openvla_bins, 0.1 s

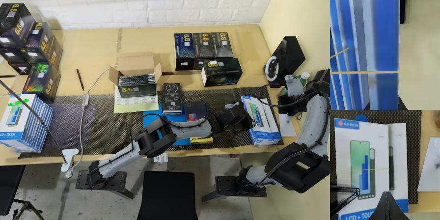R 463 -16 807, -4 8 100, 100 -6 5, 0. L 396 60 895, 90 2 43, 39 -46 -80, 10. Camera 917, 0 -47 -88

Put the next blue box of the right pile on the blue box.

128 128 128 128 128 128 0 119 124 121 128 126 128 0
